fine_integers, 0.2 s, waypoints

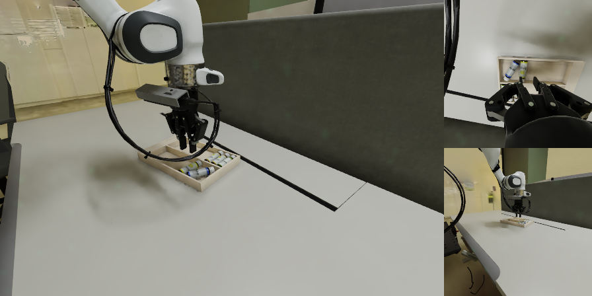R 655 -26 80, -1 -2 -100, -23 97 -1, 35. Camera 388 -505 353, 56 69 -46, 77 -64 -1
65498,-2558,7990,3585,-31050,237,3503

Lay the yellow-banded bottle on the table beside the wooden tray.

66957,-2192,7823,3434,-31213,67,3465
